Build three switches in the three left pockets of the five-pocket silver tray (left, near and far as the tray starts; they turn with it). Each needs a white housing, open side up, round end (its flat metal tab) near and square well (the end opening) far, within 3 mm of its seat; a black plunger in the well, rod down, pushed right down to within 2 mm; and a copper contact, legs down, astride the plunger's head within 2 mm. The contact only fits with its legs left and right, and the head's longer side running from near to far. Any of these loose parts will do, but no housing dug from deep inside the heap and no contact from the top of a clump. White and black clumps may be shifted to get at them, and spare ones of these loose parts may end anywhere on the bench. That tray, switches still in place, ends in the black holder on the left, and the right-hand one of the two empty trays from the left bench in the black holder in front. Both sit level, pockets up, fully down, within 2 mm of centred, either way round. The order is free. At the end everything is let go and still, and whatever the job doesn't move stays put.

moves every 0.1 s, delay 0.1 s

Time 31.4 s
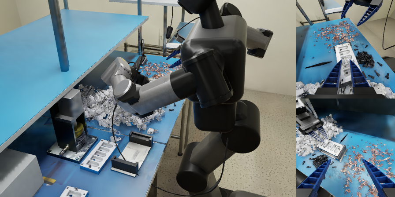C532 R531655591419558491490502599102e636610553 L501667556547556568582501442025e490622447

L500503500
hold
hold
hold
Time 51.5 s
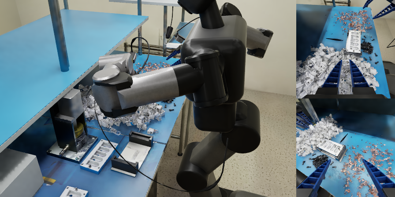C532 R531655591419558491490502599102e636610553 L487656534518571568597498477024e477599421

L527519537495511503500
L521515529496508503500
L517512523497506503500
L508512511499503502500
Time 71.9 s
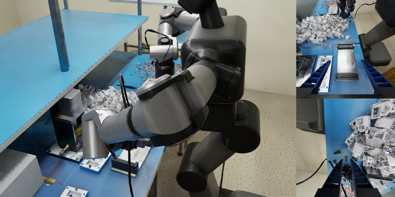C532 R524681528503599514401502512023e531593578 L487661437527567569593500463102e513574362

R502501499
hold
hold
hold
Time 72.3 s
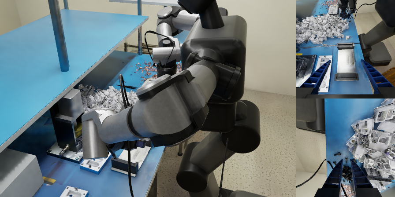C532 R525682528501599515401500510023e529592576 L487661437527567569593500463102e513574362

hold
R500502501
R500504503
R501508503e495491497
R501510503e493488495
R499508504
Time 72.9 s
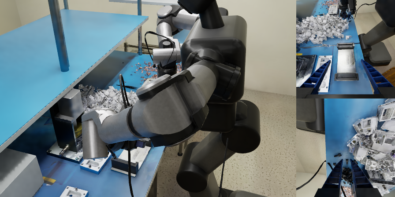C532 R525684528502599514401500510023e528590576 L487661437527567569593500463102e513574362

R500507502501501500500
R500505500e492491493
R501504499e491487492
R498502502
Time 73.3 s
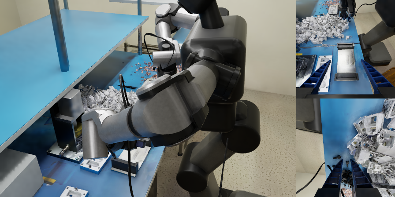C532 R525687528502599515401500511023e526588574 L487661437527567569593500463102e513574362

R499502501
hold
Re497496497
R500501500500500500494e497496497
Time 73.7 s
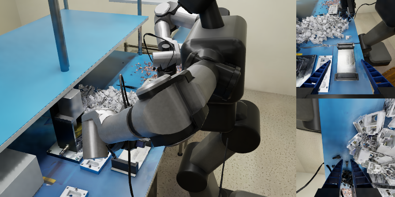C532 R525687529502599515401500511023e525586573 L487661437527567569593500463102e513574362

R499501500500500500494
R500501500500500500489
R500500500500500500490
R500499500500500499492
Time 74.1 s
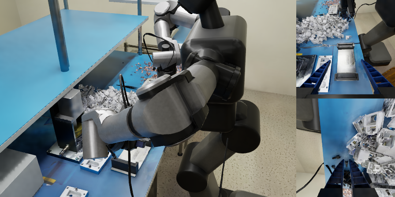C532 R525687529501599515401500511013e525585573 L487661437527567569593500463102e513574362

R500499500500500499494
R499499500500501500495
R499499500500500501495
R499500500500500501495
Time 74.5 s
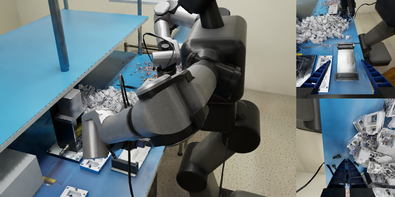C532 R525687529502599515401500511007e525585573 L487661437527567569593500463102e513574362

R500500500500500500504
hold
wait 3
R500498500
R500496499
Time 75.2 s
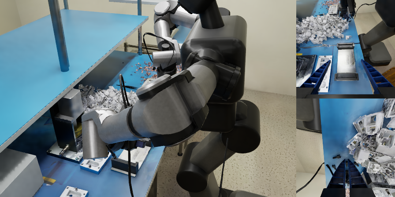C532 R525686529502599515401500511007e524584573 L487661437527567569593500463102e513574362

R499492498
R499491497e495488494
R498489496e494485493
R499488496
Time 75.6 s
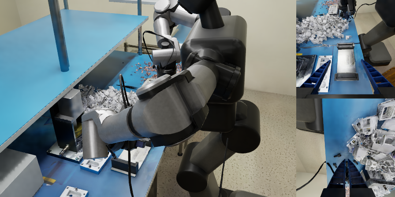C532 R525684528502599515401500512007e524581573 L487661437527567569593500463102e513574362

R496482500497501496500
R493476505494502493500
R483472513489505493500
R483471517484506490500
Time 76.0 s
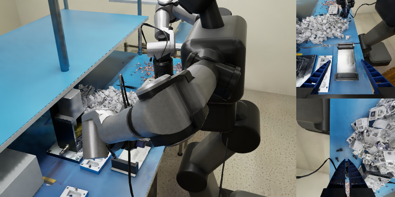C532 R525676529511599508401510512007e529574577 L487661437527567569593500463102e513574362

R479475524480508492500
R479481528477509495500
R482486532475510498500
R482489532475511500500
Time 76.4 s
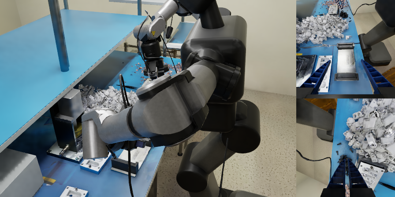C532 R518666537522594476404526512007e548570589 L487661437527567569593500463102e513574362

R484492534475512504500
R485494535475512507500
R487496537476514509500
R488497536476515511500
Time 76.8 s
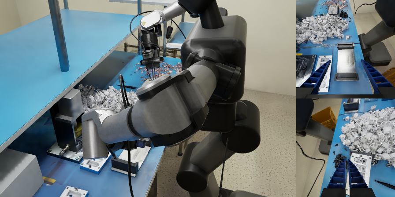C532 R511661549509578438404523514007e561574595 L487661437527567569593500463102e513574362

R490500536478515514500
R490503535480516515500
R494506529484514513500
R496508523487511511500
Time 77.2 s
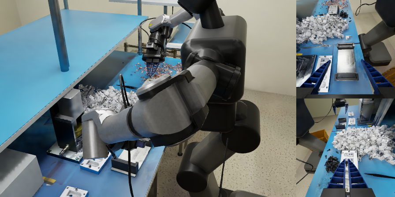C532 R506659562480553418404508528007e567583596 L487661437527567569593500463102e513574362

R497507516491508509500
R498507511494507507500
R499507502494503504500
R499510495495501501500
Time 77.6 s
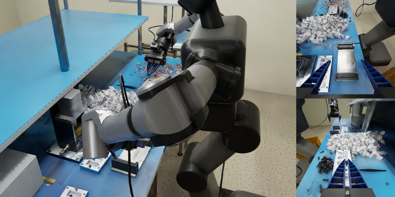C532 R504661568464538415408499538007e568591596 L487661437527567569593500463102e513574362

R498506495497500501500
R500502499
hold
hold
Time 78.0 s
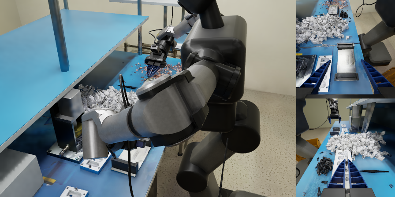C532 R504662568464535414408499539007e566596595 L487661437527567569593500463102e513574362

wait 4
R499500494497499501500
R497500490494498502500
R494501484494499502500
R492502481495500502500
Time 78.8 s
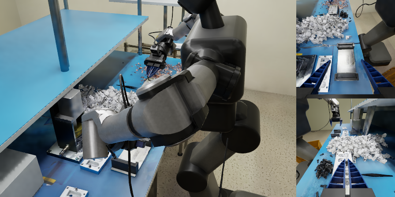C532 R502663564464529411407500537007e565599594 L487661437527567569593500463102e513574362

R494501480
R494502482
R496501488
R498502493
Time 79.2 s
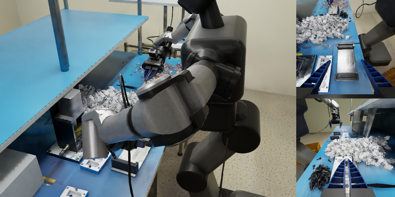C532 R500663557464526410407500537007e565600593 L487661437527567569593500463102e513574362

R499504497
R500506499
R500507500
R501508500
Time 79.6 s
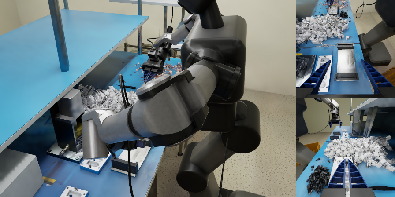C532 R499665556464525410407500537007e564601593 L487661437527567569593500463102e513574362

R501507500
R501506500
R501505500
R501504500
